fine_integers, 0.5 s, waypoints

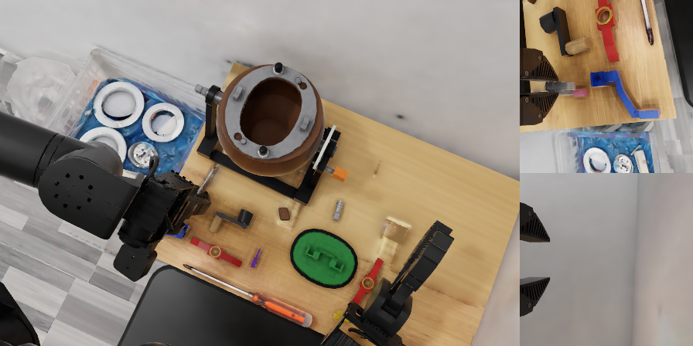R 383 -225 200, 86 -11 50, 47 -17 -86, 44. L 299 166 47, 34 -7 -94, 17 99 -1, 14. Camera 211 -4 884, 21 9 -97, 42 -91 0
38311,-22480,19969,-8389,8538,-16190,4382,29923,16595,4711,2323,27778,-559,1368

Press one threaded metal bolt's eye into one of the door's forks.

38314,-22476,19968,-8384,8541,-16198,4422,32090,-3078,6660,1924,27553,-670,0
